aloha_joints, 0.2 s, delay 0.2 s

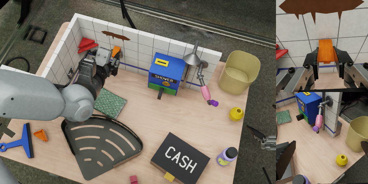R joints -67 30 27 116 43 -29 -36, 454 -143 252, 50 71 -50, 82 -57 0, 100. L joints 141 31 -60 -108 -101 -30 -35, 575 329 152, 87 0 -50, 0 -100 0, 22. Camera 83 78 994, 41 14 -90, 32 -95 0
[2.458, 0.543, -1.044, -1.881, -1.766, -0.522, -0.605, 0.22, -1.171, 0.520, 0.464, 2.029, 0.749, -0.500, -0.628, 1.00]

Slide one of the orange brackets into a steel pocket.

[2.506, 0.539, -1.079, -1.863, -1.755, -0.523, -0.603, 0.00, -1.171, 0.520, 0.464, 2.029, 0.749, -0.500, -0.628, 1.00]
